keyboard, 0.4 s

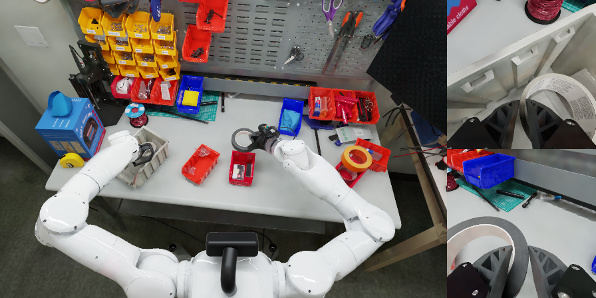R 137 932 690, -39 57 73, 87 -2 49, 18. L -374 1021 643, -16 88 46, 90 -5 42, 8. Camera 1089, 1 84 55, 100 -1 0

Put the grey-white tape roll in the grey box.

R> r5 s18 q2 x18 L> f7 x8
